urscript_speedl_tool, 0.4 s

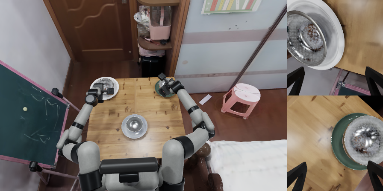R 141 1001 733, -29 84 46, 73 -12 68, 88. L -315 1025 703, -1 91 41, 4 41 -91, 89. Camera 1148, -1 83 56, 100 1 0

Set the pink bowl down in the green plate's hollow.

speedl(in_tool([0.002, 0.000, 0.000, 0.00, 0.00, 0.00]), a=5) # right
rq_move(1) # right
speedl(in_tool([0.000, 0.000, 0.000, 0.00, 0.00, 0.00]), a=5) # left
rq_move(0) # left
